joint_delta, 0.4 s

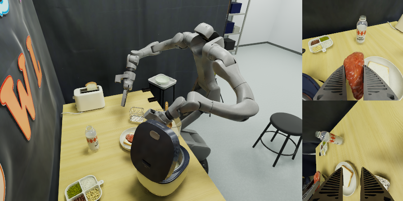R joints -37 -62 -41 -115 149 -24 -51, 541 -75 175, 40 53 -75, -23 -73 -64, 53. L joints 83 60 -10 -129 -77 57 18, 535 260 158, 68 -24 -69, -34 -94 0, 53. Camera 722 1017 953, -28 -78 -56, -94 34 0

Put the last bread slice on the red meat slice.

R516419488469437493537495 L500500500500500500500460
